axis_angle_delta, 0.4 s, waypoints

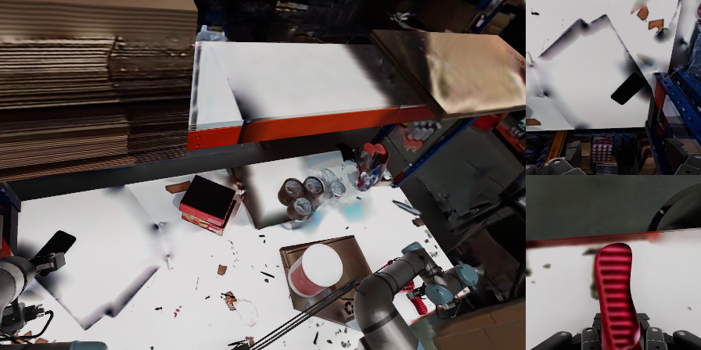R -7 -1030 28, 0 -1 -100, 7 100 -1, 39. L 377 246 441, 51 1 -86, 0 100 1, 88. Camera 46 17 1204, 46 -40 -79, -36 -90 25

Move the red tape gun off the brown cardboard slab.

right position: 0.0 0.1 -0.5; rotation: 0.99 0.17 0.01 0.7; gripper: 0.0
left position: 0.0 0.0 0.0
